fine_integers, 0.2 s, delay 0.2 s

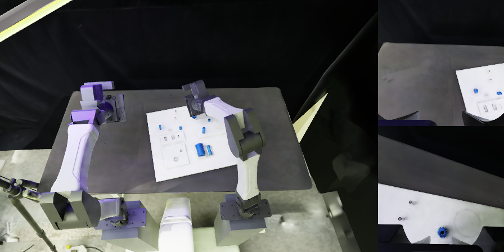R 462 -82 65, 63 23 -74, 34 -94 0, 36. L 337 248 234, 75 -1 -66, -1 -100 0, 73. Camera -196 -26 926, 56 -2 -83, -6 -100 -2
46250,-8192,6535,-27756,-4922,-10724,3601,33747,24797,23358,28575,-108,12891,7304

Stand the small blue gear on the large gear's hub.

46194,-8238,6116,-27810,-4872,-10645,3584,33747,24797,23358,28582,-102,12875,7304
